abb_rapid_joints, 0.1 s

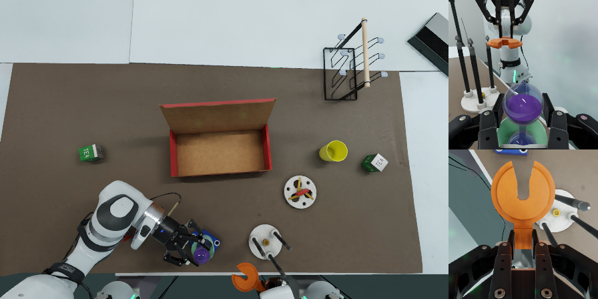R joints 33 -48 22 -153 18 110 -16, 167 -117 209, 3 6 -100, 86 -50 -1, 24. L joints -60 4 38 -145 -71 86 148, 237 60 147, -58 -80 -14, -81 58 4, 53. Camera 458 11 882, 15 -2 -99, 1 -100 2
T_ROB_R: MoveAbsJ [32.5,-47.8,22.4,-152.6,17.8,110.1,-15.5], vmax, fine, tool0;
T_ROB_R: g_MoveTo 24.0;
T_ROB_L: MoveAbsJ [-60.4,3.7,37.9,-145.1,-71.4,85.9,148.3], vmax, fine, tool0;
T_ROB_L: g_MoveTo 52.7;

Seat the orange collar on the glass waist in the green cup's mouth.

T_ROB_R: MoveAbsJ [32.8,-42.8,28.1,-154.3,20.8,119.6,-11.2], vmax, fine, tool0;
T_ROB_R: g_MoveTo 0.0;
T_ROB_L: g_MoveTo 12.0;
